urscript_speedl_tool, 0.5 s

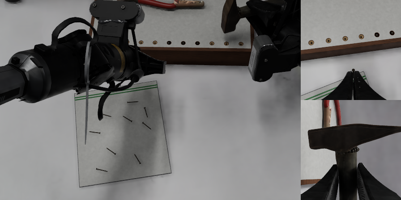R 132 586 459, -56 19 81, 4 -97 26, 21. L -82 614 386, 20 84 51, 97 -8 -24, 0. Camera 707, -8 89 45, 100 9 0

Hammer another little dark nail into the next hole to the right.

speedl(in_tool([0.000, 0.000, 0.000, 0.00, 0.00, 0.00]), a=5) # right
rq_move(255) # right
speedl(in_tool([0.055, 0.062, 0.030, -0.37, 0.33, 0.50]), a=5) # left
rq_move(255) # left
